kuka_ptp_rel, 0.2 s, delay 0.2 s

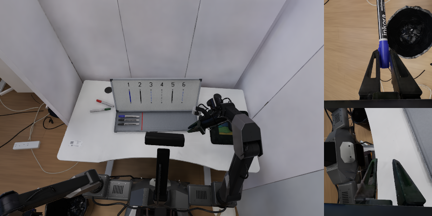R joints 15 108 -83 55 46 -52, 282 -133 206, -15 74 -66, 89 -19 -42, 24. L joints 131 141 -58 7 -41 131, -151 646 -10, 40 43 -81, 8 -90 -44, 15. Camera -109 5 1059, 51 2 -86, 8 -100 3

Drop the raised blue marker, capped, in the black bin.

R: GRIP(24.6)
L: PTP_REL {A1 0.01, A2 -0.01, A3 0.08, A4 -0.18, A5 0.00, A6 -0.06}
L: GRIP(41.9)
